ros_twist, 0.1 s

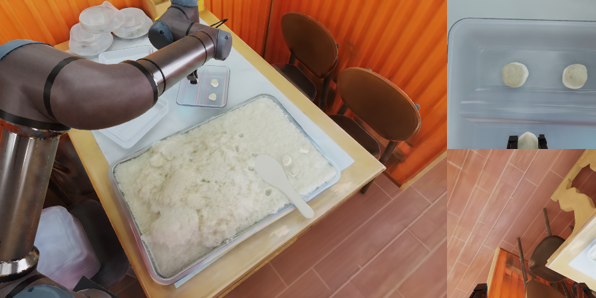R 377 -365 428, 48 -1 -88, -3 100 -3, 88. L 789 459 41, -1 0 -100, -93 -38 1, 22. Camera 128 13 795, 48 24 -84, 44 -90 0

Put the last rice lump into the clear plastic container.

right_twist: {linear: {x: 0.000, y: 0.000, z: 0.000}, angular: {x: 0.00, y: 0.00, z: 0.00}}
right_gripper: {position: 0.088}
left_twist: {linear: {x: -0.001, y: 0.002, z: -0.032}, angular: {x: 0.00, y: 0.00, z: 0.00}}
left_gripper: {position: 0.022}
